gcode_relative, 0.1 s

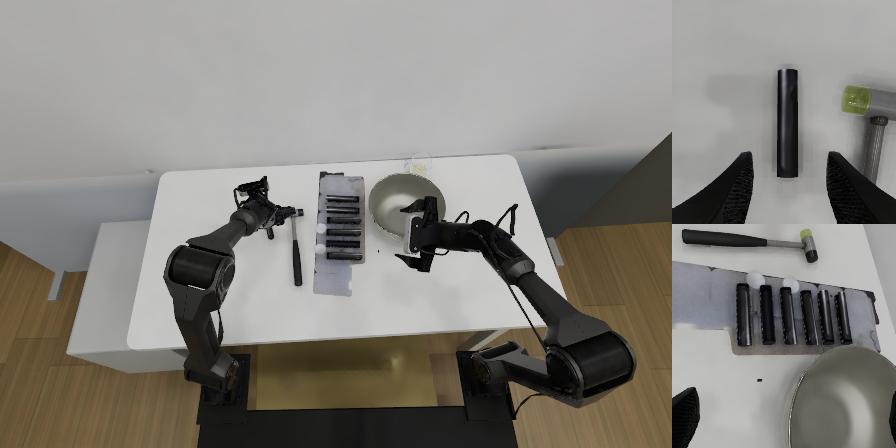R 282 -123 220, 44 58 -69, 89 -15 43, 99. L 408 225 78, 39 10 -91, 24 -97 0, 44. Camera -131 38 1007, 49 -1 -87, -3 -100 -1

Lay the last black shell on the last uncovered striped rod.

T1 G91 G1 X0.0 Y0.0 Z0.0 A0.0 B0.0 C0.0 S99.9
T2 G91 G1 X5.2 Y0.8 Z-10.2 A0.0 B0.0 C0.0 S45.1
